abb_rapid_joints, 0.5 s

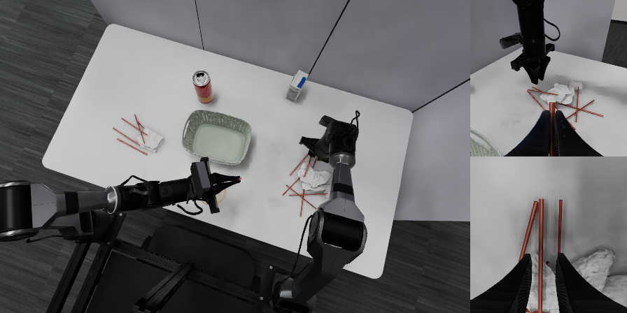R joints 3 122 -93 -1 67 10, 418 -282 66, -3 0 -100, -12 -99 0, 18. L joints -57 90 -40 1 -29 5, 238 -66 215, 50 -81 -29, -85 -53 0, 2. Camera 147 -100 945, 20 7 -98, 32 -95 0
T_ROB_R: MoveAbsJ [3.1,122.1,-93.3,-0.8,66.8,9.7], vmax, fine, tool0;
T_ROB_R: g_MoveTo 18.0;
T_ROB_L: MoveAbsJ [-57.2,89.6,-39.7,0.5,-29.3,5.2], vmax, fine, tool0;
T_ROB_L: g_MoveTo 2.0;

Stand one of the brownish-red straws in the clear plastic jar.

T_ROB_R: MoveAbsJ [3.3,124.6,-90.0,-0.9,60.6,10.0], vmax, fine, tool0;
T_ROB_R: g_MoveTo 16.9;
T_ROB_L: MoveAbsJ [-57.0,94.6,-33.5,0.5,-40.9,5.4], vmax, fine, tool0;
T_ROB_L: g_MoveTo 0.0;
